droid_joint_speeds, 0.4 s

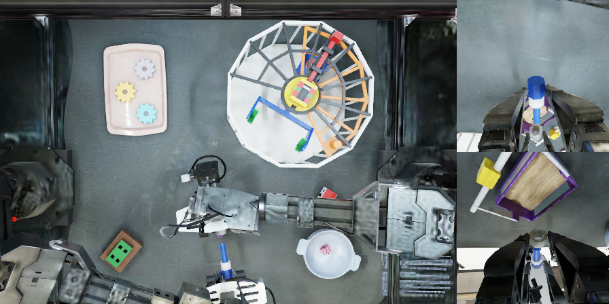R joints -2 33 -17 24 80 74, -81 12 98, -40 -10 -91, 17 -98 3, 21. L joints -22 35 -25 0 80 58, -186 -5 101, 0 1 -100, -17 99 1, 21. Camera 113 0 897, -3 -1 -100, 0 -100 1

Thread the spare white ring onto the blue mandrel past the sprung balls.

[0.00, 0.00, 0.00, 0.00, 0.00, 0.00, 0.82, 0.00, 0.00, 0.00, 0.00, 0.00, 0.00, 1.00]
